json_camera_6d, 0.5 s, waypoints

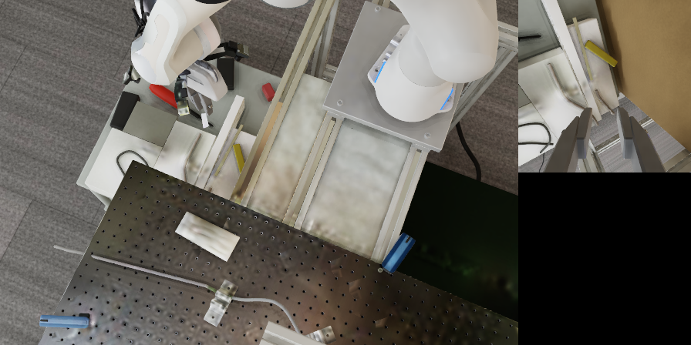R -127 -150 1457, 23 60 77, 72 43 -55, 25. Camera 1659, 0 -28 -96
{"arm": {"position": [-0.127, -0.150, 1.457], "rotation": [0.659, -0.674, 0.333, 0.717, 0.430, -0.548], "gripper": 0.025}}

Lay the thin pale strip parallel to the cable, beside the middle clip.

{"arm": {"position": [-0.084, -0.147, 1.613], "rotation": [0.475, -0.787, 0.394, 0.857, 0.312, -0.409], "gripper": 0.024}}
